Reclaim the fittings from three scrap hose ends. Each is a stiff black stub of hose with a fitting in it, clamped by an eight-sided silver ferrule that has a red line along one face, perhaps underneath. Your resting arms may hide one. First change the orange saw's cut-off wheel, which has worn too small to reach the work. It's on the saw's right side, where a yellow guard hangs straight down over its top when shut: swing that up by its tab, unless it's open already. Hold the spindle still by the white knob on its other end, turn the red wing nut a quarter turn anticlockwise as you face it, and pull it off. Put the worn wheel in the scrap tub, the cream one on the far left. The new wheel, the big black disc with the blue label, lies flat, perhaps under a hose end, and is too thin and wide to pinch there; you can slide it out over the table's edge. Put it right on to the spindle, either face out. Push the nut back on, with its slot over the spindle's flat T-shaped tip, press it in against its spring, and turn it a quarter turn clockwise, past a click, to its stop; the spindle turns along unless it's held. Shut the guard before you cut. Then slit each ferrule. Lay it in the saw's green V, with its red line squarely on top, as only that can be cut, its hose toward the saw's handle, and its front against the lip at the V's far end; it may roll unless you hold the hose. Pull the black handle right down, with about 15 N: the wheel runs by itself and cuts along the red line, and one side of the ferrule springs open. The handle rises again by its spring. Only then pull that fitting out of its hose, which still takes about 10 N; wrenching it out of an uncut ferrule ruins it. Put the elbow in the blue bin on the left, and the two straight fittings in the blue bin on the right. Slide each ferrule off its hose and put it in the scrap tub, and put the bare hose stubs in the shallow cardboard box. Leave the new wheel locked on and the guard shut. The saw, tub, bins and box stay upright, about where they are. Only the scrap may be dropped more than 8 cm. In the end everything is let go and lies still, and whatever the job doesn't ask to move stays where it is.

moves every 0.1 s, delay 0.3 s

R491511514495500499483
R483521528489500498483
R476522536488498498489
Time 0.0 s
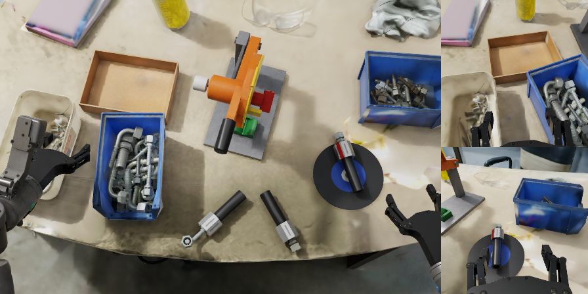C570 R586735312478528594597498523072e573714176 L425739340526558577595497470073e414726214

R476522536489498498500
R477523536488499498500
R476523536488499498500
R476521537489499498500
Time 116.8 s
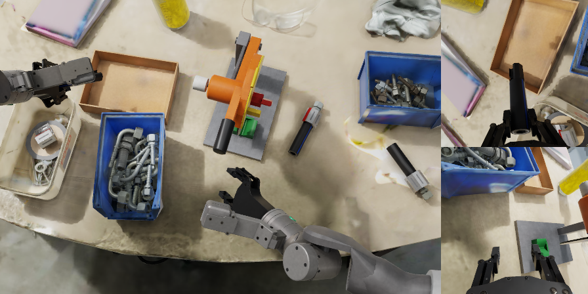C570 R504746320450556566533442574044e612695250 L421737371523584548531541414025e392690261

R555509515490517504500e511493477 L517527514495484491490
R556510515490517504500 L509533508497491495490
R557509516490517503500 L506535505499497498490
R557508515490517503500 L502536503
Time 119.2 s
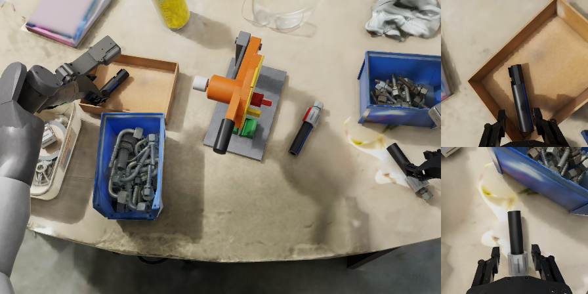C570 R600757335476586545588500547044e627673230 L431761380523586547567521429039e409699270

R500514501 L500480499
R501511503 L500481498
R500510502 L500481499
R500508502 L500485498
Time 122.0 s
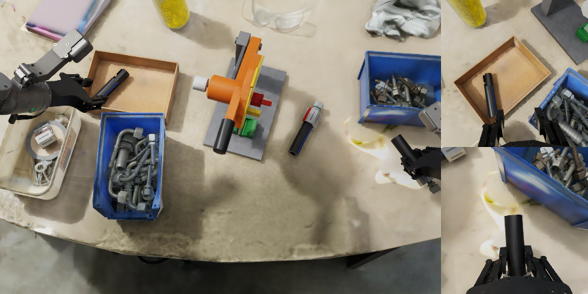C570 R595757337473581552583492555025e627673230 L439735362551575541568494427043e396698258

R447493480525481497490 L518495448489497479500
R447493480524481497490 L521494447489497479500
R447492481524481498490 L521494448488496480500
R447492482525481498490 L522495448488495480500
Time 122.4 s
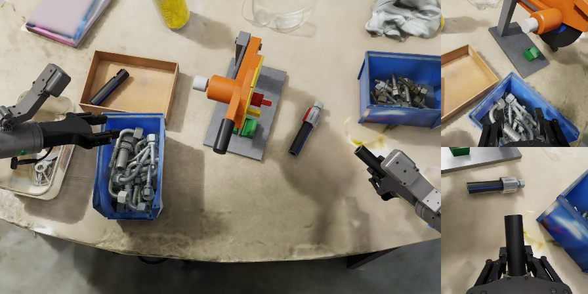C570 R575752330459559570565464567025e629667224 L448731341575556535561463430043e392706241

R448492483525482498490e493533496 L522495448488494479500e515518446
R451492484524482498490e490536496 L523502449488494478500e519514441
R452491485525482498490 L522511449487493479500
R452491486525482498490 L525517451487492478500
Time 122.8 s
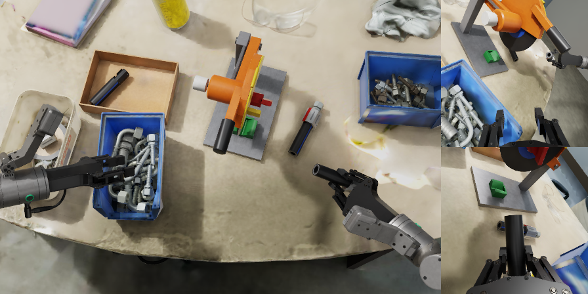C570 R553747322440533573543436564025e628674223 L458727321588536532548435441043e397715222

R452490487525482498490 L525521453488491478500e529498438
R452489488526482498490 L525524454488490478500e525490442
R452489488526483498490 L525528453487491478500
R451489488526483498490 L516516471492495486500
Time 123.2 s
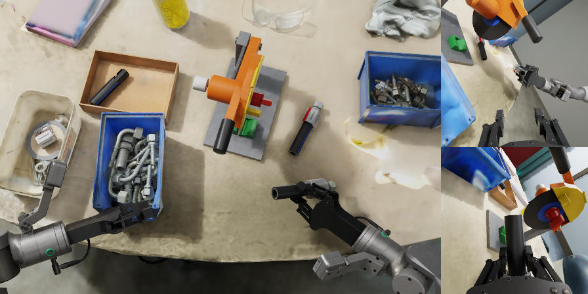C570 R532744314422510562524414545025e623688224 L469731302592512538529415457043e409719200

R451489488526482498490 L505507489496499496500
R451488489526482498490e474528521
R451488489526482497490e472525524
R452487490526482497490
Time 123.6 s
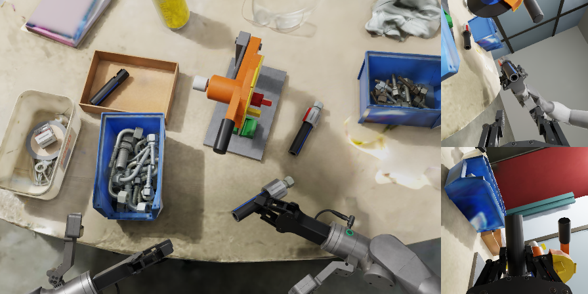C570 R512740307408493539513402513025e615701229 L477738288589496546511405470043e418716183

R452487489526482498490
R471491495515489499490 Le494497500
R491495502504497500490 Le494497500
R502500503
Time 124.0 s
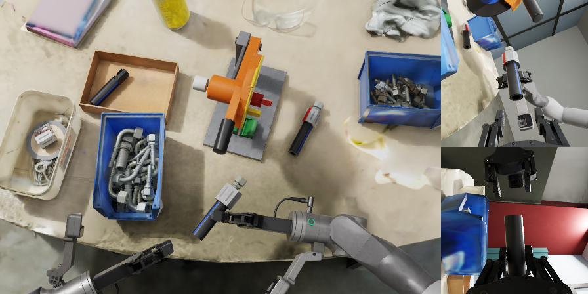C570 R492737300401488508510403478025e605710238 L477738288589496545511405470043e418716183

hold
hold
hold
L509500505500499499500
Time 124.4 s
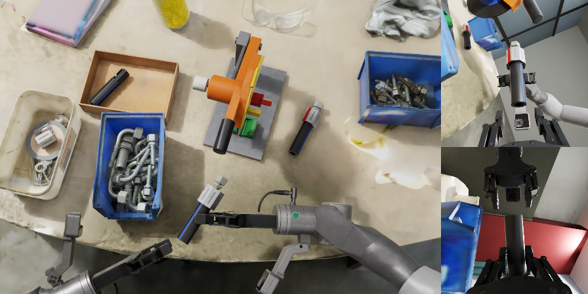C570 R487735299401488501511405470025e601711243 L476738288589496546511405470043e417716183

L515499509
L516496510
L509496506
L508497504
L509499505501499499500
L509498505
